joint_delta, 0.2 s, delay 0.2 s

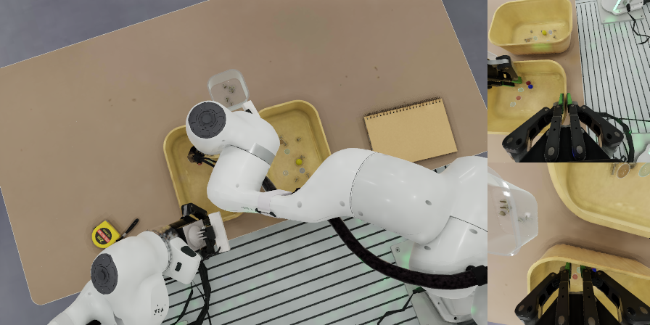R joints 47 28 -1 -99 1 127 119, 459 67 21, -1 0 -100, -95 -30 1, 17. L joints -77 -36 51 -173 -9 171 75, 296 129 63, 8 -58 -81, -99 3 -12, 5. Camera 258 66 1251, 13 -4 -99, -33 -94 0

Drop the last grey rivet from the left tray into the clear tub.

R499504500500499506500501 L500500500500500500500495
